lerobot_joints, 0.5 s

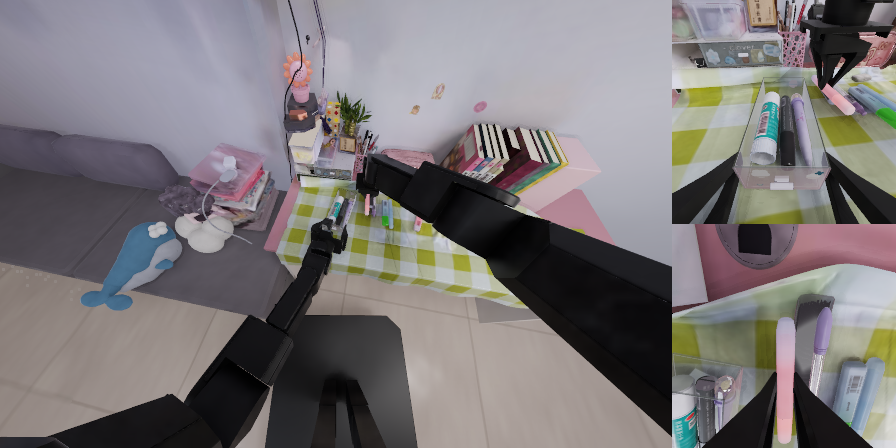R joints -53 4 68 -39 -66 -37 63, 671 -94 32, 8 -1 -100, -10 -99 0, 14. L joints -1 -1 -25 76 2 7 1, 543 30 35, 92 -30 -25, -31 -95 0, 71. Torso joints 40. Base. Camera 216 25 597, 51 0 -86, 1 -100 0
{"right_j1.pos": -52.6, "right_j2.pos": 3.8, "right_j3.pos": 67.6, "right_j4.pos": -38.8, "right_j5.pos": -66.0, "right_j6.pos": -37.5, "right_j7.pos": 63.1, "right_grip.pos": 14, "left_j1.pos": -0.9, "left_j2.pos": -0.9, "left_j3.pos": -25.3, "left_j4.pos": 76.2, "left_j5.pos": 2.3, "left_j6.pos": 7.2, "left_j7.pos": 0.5, "left_grip.pos": 71, "t1.pos": 40.0, "forward.pos": 0.0, "left.pos": 0.0, "turn_left.pos": 0.0}

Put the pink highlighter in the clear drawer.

{"right_j1.pos": -53.6, "right_j2.pos": 5.9, "right_j3.pos": 68.0, "right_j4.pos": -52.3, "right_j5.pos": -64.0, "right_j6.pos": -53.3, "right_j7.pos": 69.3, "right_grip.pos": 0, "left_j1.pos": -0.9, "left_j2.pos": -0.9, "left_j3.pos": -25.3, "left_j4.pos": 76.2, "left_j5.pos": 2.3, "left_j6.pos": 7.2, "left_j7.pos": 0.6, "left_grip.pos": 60, "t1.pos": 40.0, "forward.pos": 0.0, "left.pos": 0.0, "turn_left.pos": 0.0}
